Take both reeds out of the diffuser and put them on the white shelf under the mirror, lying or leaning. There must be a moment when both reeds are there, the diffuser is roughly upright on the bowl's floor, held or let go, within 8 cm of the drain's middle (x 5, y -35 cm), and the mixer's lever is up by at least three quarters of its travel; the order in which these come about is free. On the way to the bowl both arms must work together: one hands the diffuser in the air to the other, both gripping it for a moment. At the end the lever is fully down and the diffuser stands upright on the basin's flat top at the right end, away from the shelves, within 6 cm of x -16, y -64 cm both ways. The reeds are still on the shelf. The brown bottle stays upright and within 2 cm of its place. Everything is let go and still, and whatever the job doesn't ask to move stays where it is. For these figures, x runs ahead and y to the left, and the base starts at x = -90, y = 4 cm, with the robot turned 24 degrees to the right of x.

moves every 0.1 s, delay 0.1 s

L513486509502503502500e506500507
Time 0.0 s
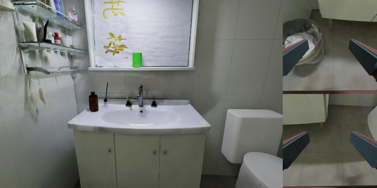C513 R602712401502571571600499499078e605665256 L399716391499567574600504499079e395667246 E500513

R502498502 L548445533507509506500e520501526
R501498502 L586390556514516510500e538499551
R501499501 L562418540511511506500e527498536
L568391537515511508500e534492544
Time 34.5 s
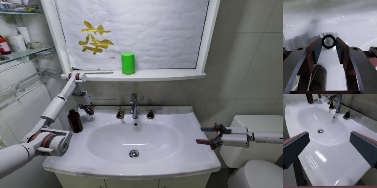C530 R565629365427547549555497584078e682597260 L409650436505596528598500481029e406598329 E500530

L500499500500500500488
L500501499500500500488
L500496500
L500494500
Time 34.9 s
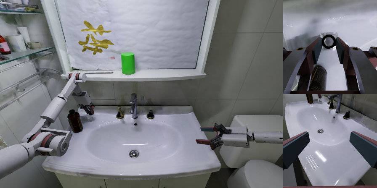C530 R565629365427547549555497584078e682597260 L409650436505596529598500481029e406598329 E500530

L502490499
L503486498
L503485497e496497501
L504485497e496497501
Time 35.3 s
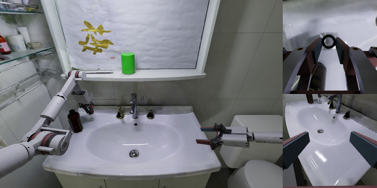C530 R565629365427547549555497584078e682597260 L411645434506596528598500481029e406597329 E500530

L502488498
L502490498
L501494499
L500497500
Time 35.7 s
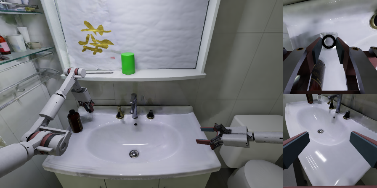C530 R565629365427547549555497584078e682597260 L411642433505596528598500481029e406597329 E500530

hold
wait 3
L505498499500503500490e499498500
L516497494499512500490e498501500
L530497487499523500490e496505498
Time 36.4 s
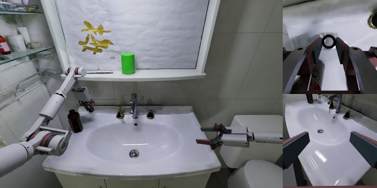C530 R565629365427547549555497584078e682597260 L414641432508596527596500473029e405597329 E500530

L541496479500531499490e494509497
L547497472500537500490e493511496
L547499467500539500490e493510496
L543500465500536500490e494509496
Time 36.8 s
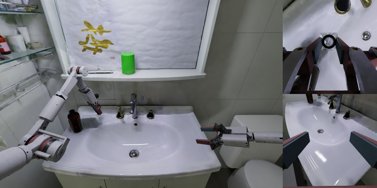C530 R565629365427547549555497584078e682597260 L434640421522596519569499428029e403600328 E500530

L534501469500529499490e495508497
L520501480500518499490e497505498
L507500492500506500490e499501499
hold
